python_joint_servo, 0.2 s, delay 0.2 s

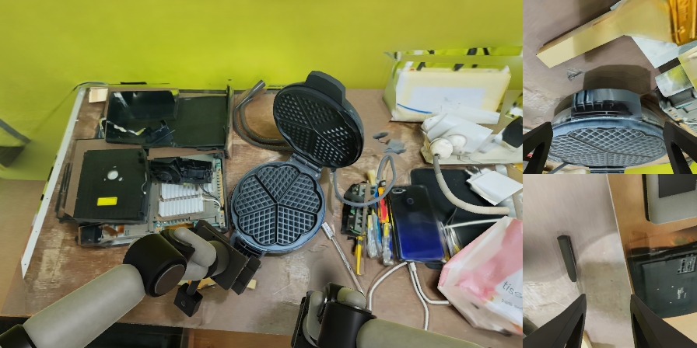R joints -71 16 -103 -86 -117 -40 5, 347 -7 49, 5 17 -99, -97 23 -1, 36. L joints -52 43 -70 -89 -107 -43 -10, 468 141 78, 32 -20 -93, 53 84 0, 89. Camera 320 15 773, 41 11 -90, 7 -99 -9
right.servo_j([-1.231, 0.280, -1.796, -1.493, -2.043, -0.694, 0.093])
right.gripper.move(0.036)
left.servo_j([-0.910, 0.751, -1.213, -1.562, -1.874, -0.747, -0.167])
left.gripper.move(0.089)

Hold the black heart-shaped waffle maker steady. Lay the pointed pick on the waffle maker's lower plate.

right.servo_j([-1.223, 0.322, -1.781, -1.456, -2.035, -0.632, 0.108])
left.servo_j([-0.896, 0.735, -1.209, -1.542, -1.885, -0.736, -0.163])
